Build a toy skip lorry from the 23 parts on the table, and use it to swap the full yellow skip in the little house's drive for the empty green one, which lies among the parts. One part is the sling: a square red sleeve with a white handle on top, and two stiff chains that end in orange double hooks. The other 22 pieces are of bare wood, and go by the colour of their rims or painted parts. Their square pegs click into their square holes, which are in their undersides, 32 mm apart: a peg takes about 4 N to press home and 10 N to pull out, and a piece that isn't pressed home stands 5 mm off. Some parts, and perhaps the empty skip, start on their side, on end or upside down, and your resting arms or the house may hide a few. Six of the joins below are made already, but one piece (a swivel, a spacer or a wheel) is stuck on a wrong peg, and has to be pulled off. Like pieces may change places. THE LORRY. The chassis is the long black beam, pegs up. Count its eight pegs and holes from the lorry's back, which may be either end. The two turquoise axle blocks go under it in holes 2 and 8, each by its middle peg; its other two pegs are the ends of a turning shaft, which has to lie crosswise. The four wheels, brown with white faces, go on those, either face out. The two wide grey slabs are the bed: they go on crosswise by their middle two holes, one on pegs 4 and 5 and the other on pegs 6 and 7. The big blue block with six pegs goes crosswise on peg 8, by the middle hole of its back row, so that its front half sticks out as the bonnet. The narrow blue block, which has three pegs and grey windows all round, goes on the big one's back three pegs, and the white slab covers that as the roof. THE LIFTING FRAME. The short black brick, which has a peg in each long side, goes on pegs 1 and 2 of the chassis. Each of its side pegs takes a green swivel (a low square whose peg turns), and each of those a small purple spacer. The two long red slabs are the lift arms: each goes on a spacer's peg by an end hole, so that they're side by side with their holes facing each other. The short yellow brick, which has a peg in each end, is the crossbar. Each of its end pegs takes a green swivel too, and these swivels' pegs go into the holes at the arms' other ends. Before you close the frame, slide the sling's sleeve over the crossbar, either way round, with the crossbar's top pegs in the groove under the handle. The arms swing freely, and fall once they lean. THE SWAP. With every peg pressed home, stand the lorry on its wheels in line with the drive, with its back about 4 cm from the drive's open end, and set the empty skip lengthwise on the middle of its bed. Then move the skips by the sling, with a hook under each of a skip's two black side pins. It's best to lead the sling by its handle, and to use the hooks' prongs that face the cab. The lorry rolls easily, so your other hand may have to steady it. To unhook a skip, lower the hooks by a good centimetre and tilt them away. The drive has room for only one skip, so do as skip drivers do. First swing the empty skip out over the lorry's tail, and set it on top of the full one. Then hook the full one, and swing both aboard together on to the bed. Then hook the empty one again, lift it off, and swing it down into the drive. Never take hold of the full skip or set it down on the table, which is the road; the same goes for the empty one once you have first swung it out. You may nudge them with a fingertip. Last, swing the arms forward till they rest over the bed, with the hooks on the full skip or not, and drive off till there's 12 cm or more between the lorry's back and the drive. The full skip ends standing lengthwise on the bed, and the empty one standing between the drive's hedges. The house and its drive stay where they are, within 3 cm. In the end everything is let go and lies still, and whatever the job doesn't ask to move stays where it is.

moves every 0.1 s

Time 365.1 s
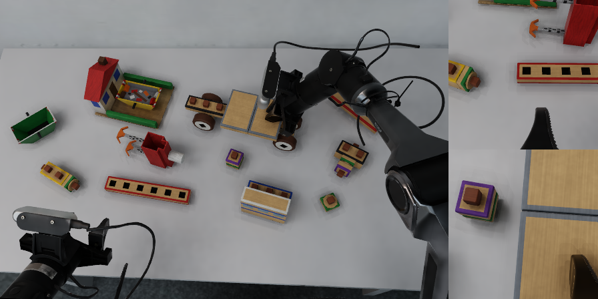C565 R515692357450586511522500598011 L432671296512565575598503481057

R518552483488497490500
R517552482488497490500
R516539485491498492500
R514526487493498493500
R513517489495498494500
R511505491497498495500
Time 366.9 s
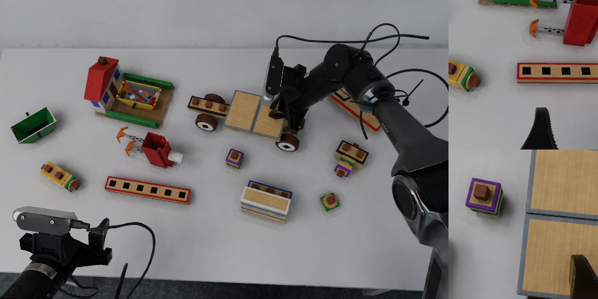C565 R517686355451586512519497598011 L432671296512565575598503481057

R502498500
hold
hold
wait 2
R499493497
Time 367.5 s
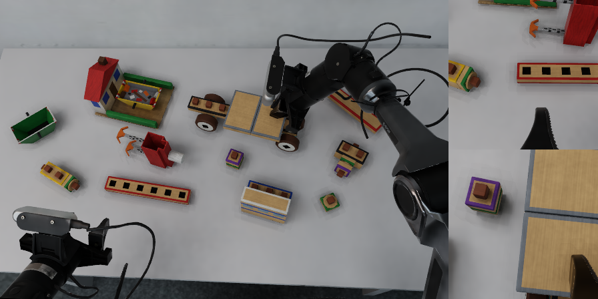C565 R518686355451587512520497598011 L432671296512565575598503481057

R497485494
R493486480499501500500
R489491468499502501500
R486499459499503501500
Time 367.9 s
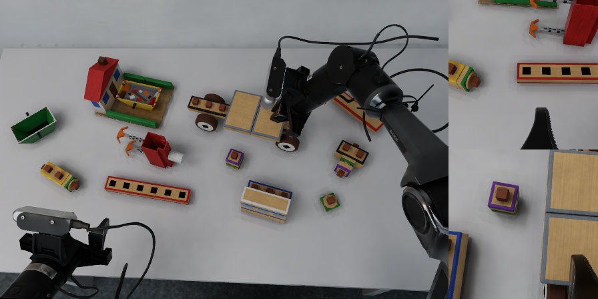C565 R517681348452587512521499598011 L432671296512565575598503481057

R487503468
R489504470500503501500
R491505466500504501500
R492506460500504501500
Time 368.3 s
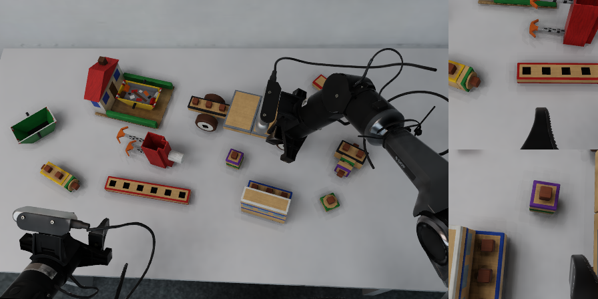C565 R514682336453587512524499597011 L432671296512565575598503481057

R493505469501503501500
R496506470501503501539
R498508467501504501539
R500510462500504501524
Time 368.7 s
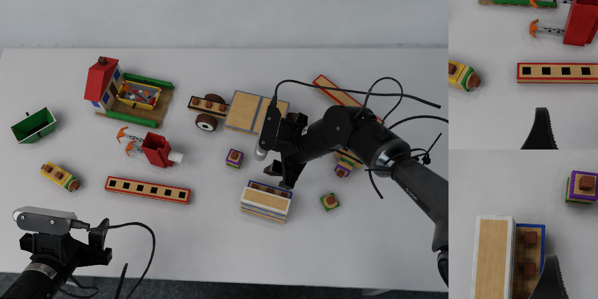C565 R514683325453587514527499596046 L432671296512565575598503481057

R499508470500503501505
R500508475
R501508479501502501500
R502508480
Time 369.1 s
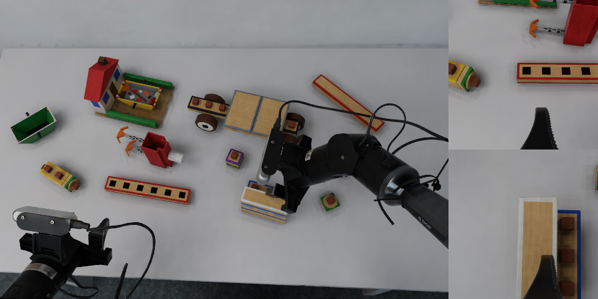C565 R515685316453587515528499596049 L432671296512565575598503481057

R501507483501503501500
R501506486
R500505489
R500505491
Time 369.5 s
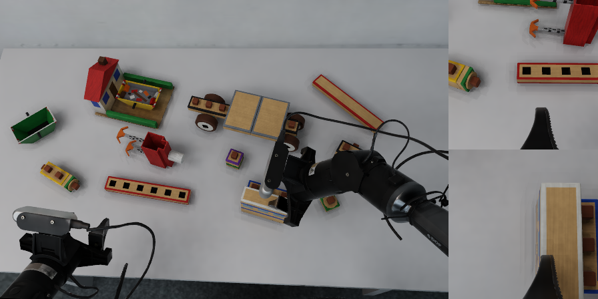C565 R516687311454587516530499595049 L432671296512565575598503481057

R499505491
R499505492
R500505491
R499504494
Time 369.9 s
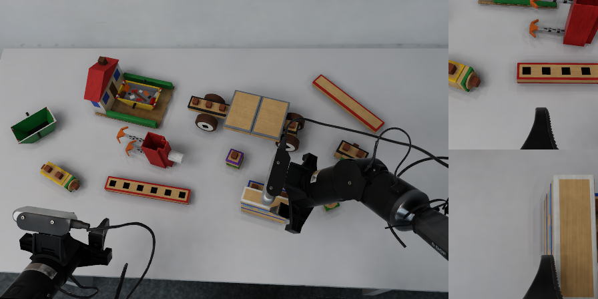C565 R517687308453587516530499595049 L432671296512565575598503481057

R499503496
R498503498
R498503499
R498503499
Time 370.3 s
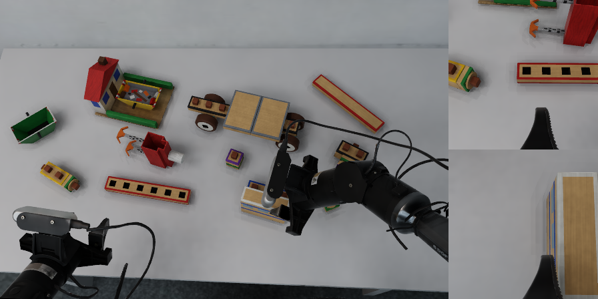C565 R517688308453587516530499595049 L432671296512565575598503481057

R498502499
R498502499
hold
hold
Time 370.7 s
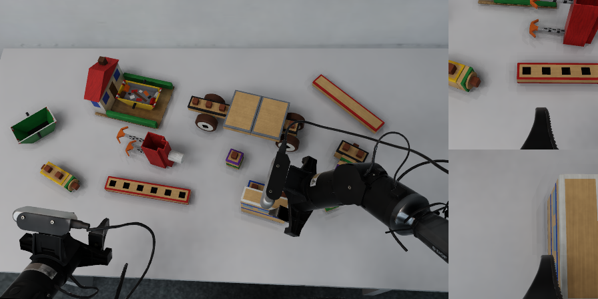C565 R516688307453587517531498595049 L432671296512565575598503481057

hold
hold
R496509502500501499500
R492515503
R491519503
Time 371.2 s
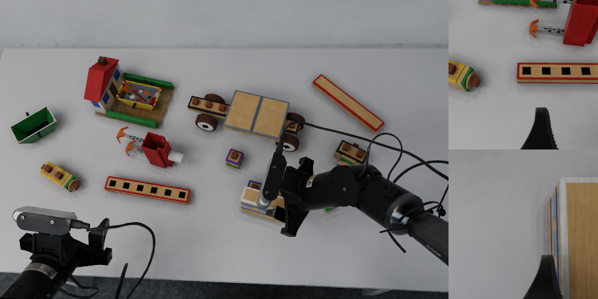C565 R514690308453587518531498595049 L432671296512565575598503481057

R494514502
R495513502
R495512502
R496512502
